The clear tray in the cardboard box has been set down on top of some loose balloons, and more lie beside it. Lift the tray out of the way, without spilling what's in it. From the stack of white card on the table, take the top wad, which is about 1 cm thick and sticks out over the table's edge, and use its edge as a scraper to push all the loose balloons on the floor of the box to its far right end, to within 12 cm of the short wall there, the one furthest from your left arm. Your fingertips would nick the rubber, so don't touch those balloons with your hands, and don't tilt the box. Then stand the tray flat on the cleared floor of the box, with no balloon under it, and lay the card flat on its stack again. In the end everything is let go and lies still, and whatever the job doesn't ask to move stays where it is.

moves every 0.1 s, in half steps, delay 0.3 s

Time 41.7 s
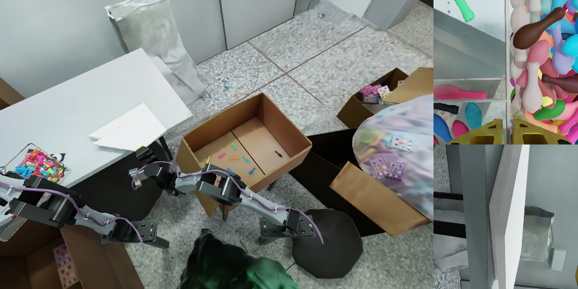C563 R415738358439522576483403515093 L323703306476596513551501586002

hold
R496500504501500501500
R491500510503500503500
R480500525506500505500
R472502537507500507500
R471502541507502507500
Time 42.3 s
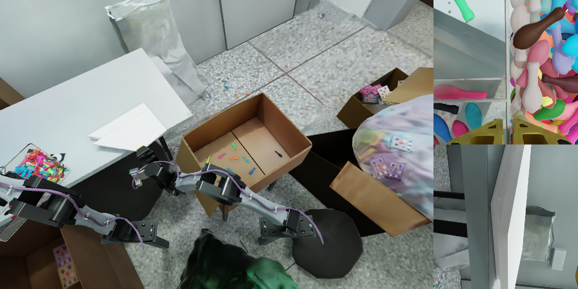C563 R415739358439522576483403515093 L323703306476596513551501586002

R473502540509500505500
R476500533507500504500
R477500525507498504500
R481500521
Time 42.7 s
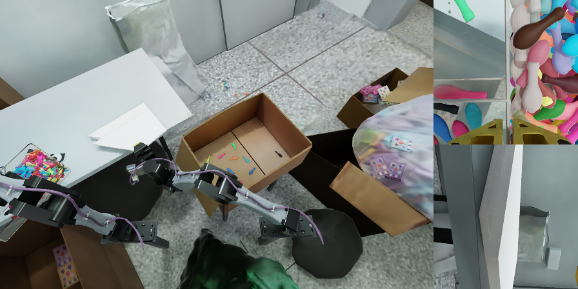C563 R411739364439516577488401511093 L323703306476596513551501586002

R484502518504498501500
R489506512
R492510509
R496514504500500494460
